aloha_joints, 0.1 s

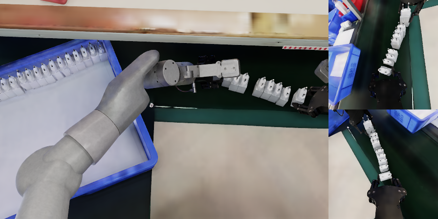R joints 35 54 -40 -60 23 12 61, 510 -348 58, 36 56 -74, 84 -54 -1, 39. L joints -57 3 68 -46 -9 16 -35, 582 -112 62, 36 -62 -70, -93 -15 -35, 45. Camera 120 17 1102, 32 1 -95, 3 -100 0
[-0.989, 0.048, 1.183, -0.798, -0.155, 0.281, -0.617, 0.64, 0.619, 0.950, -0.699, -1.053, 0.407, 0.211, 1.072, 0.56]

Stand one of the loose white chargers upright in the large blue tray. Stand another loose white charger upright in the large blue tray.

[-1.006, 0.053, 1.222, -0.797, -0.200, 0.276, -0.600, 0.15, 0.621, 0.952, -0.700, -1.057, 0.409, 0.209, 1.069, 0.15]
